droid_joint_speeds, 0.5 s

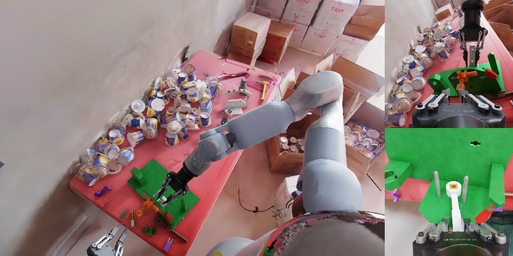R joints 34 15 -84 125 -136 18 24, 391 -91 123, 30 65 -70, -95 14 -27, 23. L joints -55 -20 101 -121 -47 -3 20, 411 49 198, 29 -81 -51, -90 -6 -43, 19. Camera 149 61 906, 34 -50 -80, -82 -57 0

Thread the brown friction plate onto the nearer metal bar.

[0.11, -0.22, 0.04, 0.08, -0.03, 0.02, 0.22, 0.79, 0.00, 0.00, 0.00, 0.00, 0.00, 0.00, 0.00, 0.81]
